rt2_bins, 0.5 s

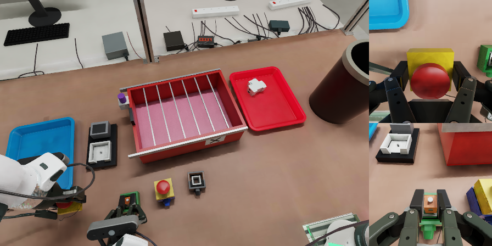R 284 163 72, 82 -3 -57, -3 -100 1, 21. L 307 328 122, 0 1 -100, -3 -100 -1, 63. Camera 143 -7 790, 47 -10 -88, -22 -98 -1

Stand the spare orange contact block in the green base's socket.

0 128 128 128 128 128 128 254 128 128 128 128 128 128 185
